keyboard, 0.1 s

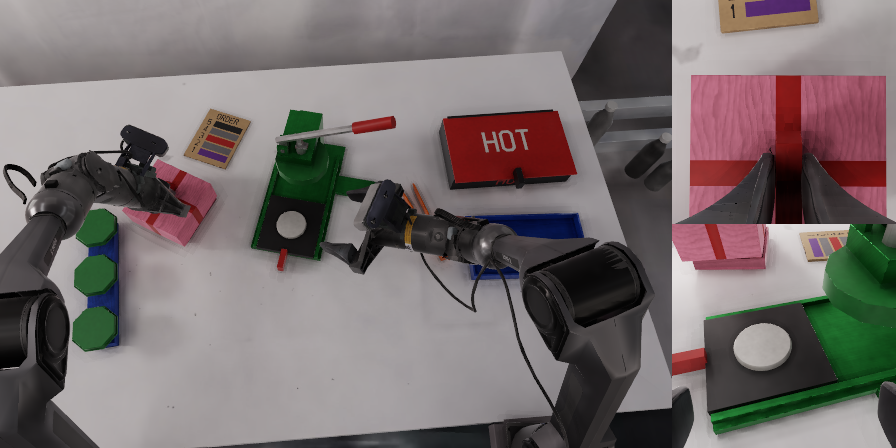R 6 786 373, -81 47 37, 41 0 91, 95. L -289 774 418, 17 90 40, 90 3 -44, 12. Camera 860, 0 91 42, 100 0 0

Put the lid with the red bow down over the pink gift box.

L> a2 w3 i1 x12
